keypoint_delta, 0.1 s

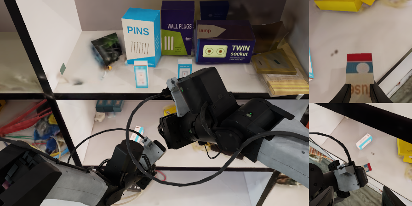R 23 464 384, -43 69 58, 86 13 49, 52. L -36 686 433, 40 60 69, 73 25 -64, 20. Camera 728, -2 71 70, 100 3 0

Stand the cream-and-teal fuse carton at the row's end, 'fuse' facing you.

R539540486471498417432514445 L491490481531478488571482469
